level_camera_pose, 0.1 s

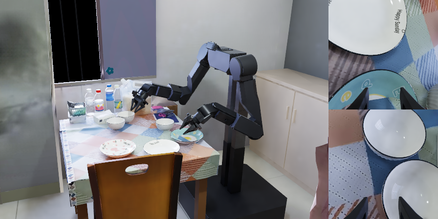R -200 696 1897, -53 73 -44, -75 -17 64, 33. L 106 704 1586, -74 67 -1, -52 -57 63, 33. Camera 796, 0 34 94, 100 0 0
R450674724447573456425483564033 L527676647426567499448443563033

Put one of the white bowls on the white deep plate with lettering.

L518671658426567505465455582034
